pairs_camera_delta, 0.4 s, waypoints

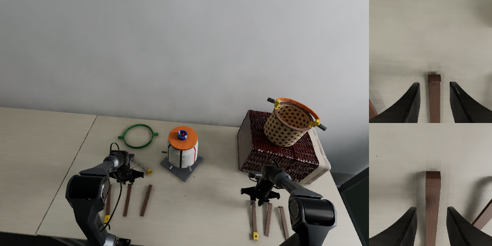R 328 365 906, -6 80 60, 99 12 -6, 29. L -271 284 954, -3 66 75, 100 1 3, 30. Camera 962, 3 -66 -75

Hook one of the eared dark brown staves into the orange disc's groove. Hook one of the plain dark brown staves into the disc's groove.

R: position x=-2 y=+20 z=+19 rotation rx=+1.4 ry=+0.5 rz=+0.3 grip=-1 | L: position x=-2 y=+21 z=+24 rotation rx=-0.1 ry=+0.1 rz=+0.0 grip=+1
